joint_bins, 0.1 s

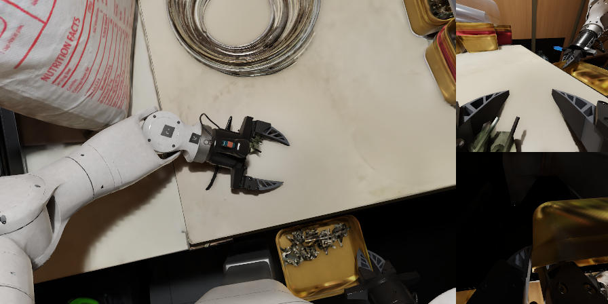R joints 17 52 -107 -101 -151 24 16, 24 -249 -33, 65 12 -75, -5 99 11, 3. L joints 45 -70 13 -58 -39 -29 -43, 238 -111 12, -34 -87 -37, -93 36 0, 88. Camera 165 -43 852, 14 4 -99, -17 -98 -7

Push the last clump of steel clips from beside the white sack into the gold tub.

128 128 128 128 128 128 128 0 128 125 129 130 128 127 125 252
